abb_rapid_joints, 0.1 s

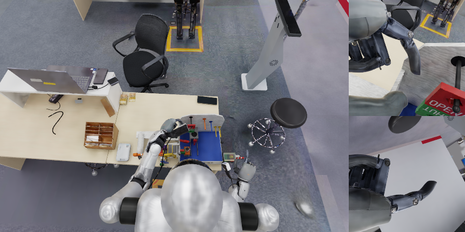R joints 14 18 -24 -92 66 -39 -28, 326 -336 172, 86 -2 -51, 45 -45 77, 97, tips 54 88 122, 46 202 105, 15 109 55, -1 115 59, -24 114 57. L joints -26 -6 -22 -97 -34 -29 29, 458 29 296, 16 -67 -72, -98 -3 -20, 28, tips 41 -120 92, 44 -145 128, 17 -105 64, 1 -110 63, -23 -110 63. Camera -19 39 1316, 47 3 -88, 4 -100 -1
T_ROB_R: MoveAbsJ [13.6,18.0,-24.2,-91.6,66.3,-39.0,-28.2], vmax, fine, tool0;
T_ROB_R: g_MoveTo 97.0;
T_ROB_R: Set_thumb [53.7,87.7,122.0];
T_ROB_R: Set_index [46.0,201.9,104.7];
T_ROB_R: Set_middle [15.4,108.9,54.8];
T_ROB_R: Set_ring [-0.7,115.4,59.2];
T_ROB_R: Set_little [-24.3,113.9,57.2];
T_ROB_L: MoveAbsJ [-26.1,-6.2,-21.7,-97.3,-33.7,-29.0,29.2], vmax, fine, tool0;
T_ROB_L: g_MoveTo 27.9;
T_ROB_L: Set_thumb [41.3,-120.1,91.7];
T_ROB_L: Set_index [43.6,-144.7,127.9];
T_ROB_L: Set_middle [16.8,-105.2,63.9];
T_ROB_L: Set_ring [1.2,-109.9,63.2];
T_ROB_L: Set_little [-22.5,-110.1,62.6];

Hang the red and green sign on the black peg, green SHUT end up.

T_ROB_L: MoveAbsJ [-27.8,-5.9,-22.6,-97.1,-33.8,-32.7,32.2], vmax, fine, tool0;
T_ROB_L: g_MoveTo 25.7;
T_ROB_L: Set_thumb [41.4,-120.1,91.8];
T_ROB_L: Set_index [43.6,-144.8,128.0];
